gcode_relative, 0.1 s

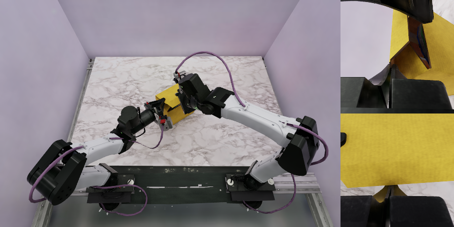R 295 -15 189, 59 34 -73, 50 -87 0, 0. L 311 70 201, 62 -79 -3, -40 -28 -87, 3. Camera -107 49 848, 48 -1 -88, -1 -100 0

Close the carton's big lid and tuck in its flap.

T1 G91 G1 X2.4 Y1.5 Z0.0
T2 G91 G1 X0.0 Y0.0 Z0.0 A0.0 B0.0 C0.0 S0.0
